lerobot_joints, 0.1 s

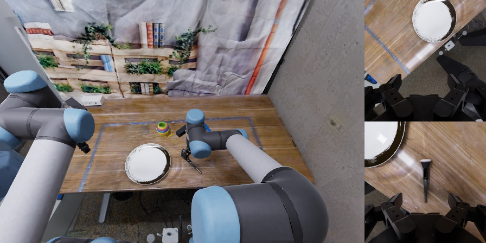R joints -177 -88 123 -125 -90 -36, 427 -93 126, -1 0 -100, 63 -78 -1, 85. L joints -185 -114 103 -81 -92 37, 333 346 394, 3 -3 -100, -67 -74 0, 85. Camera -59 -22 940, 66 -2 -75, -5 -100 -1
{"right_j1.pos": -177.1, "right_j2.pos": -88.2, "right_j3.pos": 123.1, "right_j4.pos": -124.7, "right_j5.pos": -89.7, "right_j6.pos": -36.3, "right_grip.pos": 100, "left_j1.pos": -185.5, "left_j2.pos": -113.6, "left_j3.pos": 102.9, "left_j4.pos": -80.9, "left_j5.pos": -91.6, "left_j6.pos": 36.6, "left_grip.pos": 100}

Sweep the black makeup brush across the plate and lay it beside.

{"right_j1.pos": -177.2, "right_j2.pos": -88.1, "right_j3.pos": 123.0, "right_j4.pos": -124.8, "right_j5.pos": -89.7, "right_j6.pos": -36.2, "right_grip.pos": 100, "left_j1.pos": -185.5, "left_j2.pos": -113.6, "left_j3.pos": 102.9, "left_j4.pos": -80.9, "left_j5.pos": -91.6, "left_j6.pos": 36.6, "left_grip.pos": 100}
